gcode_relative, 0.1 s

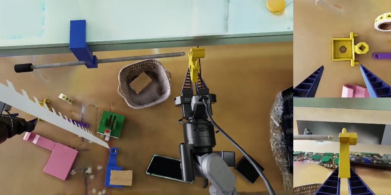R 495 -138 289, 99 8 9, 7 -100 5, 16. L 387 486 54, 49 -11 -87, -22 -98 0, 84. Camera 253 2 924, 24 0 -97, 0 -100 0

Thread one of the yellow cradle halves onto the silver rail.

T1 G91 G1 X-1.2 Y3.1 Z1.2 A-0.5 B0.1 C-0.6 S0.0
T2 G91 G1 X0.0 Y0.0 Z0.0 A0.0 B0.0 C0.0 S83.6
